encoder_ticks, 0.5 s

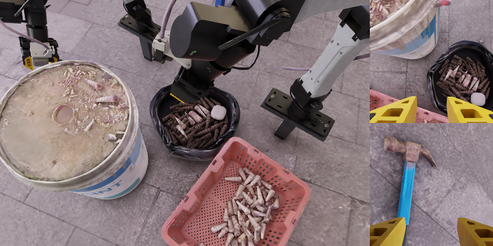R joints -31 101 55 -20 -19 -92, 357 -453 187, 50 9 -86, 80 -43 42, 47. L joints -35 88 91 -66 17 35, 269 66 405, 20 -49 -85, -95 -29 -6, 27. Camera 512 262 845, -36 -28 -89, -59 81 -1
1701,3201,2677,1820,1834,1004,47,1653,3045,3086,1299,2247,2449,27

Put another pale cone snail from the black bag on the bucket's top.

1701,3201,2677,1820,1834,1004,48,1676,3142,2800,1539,2322,2831,24
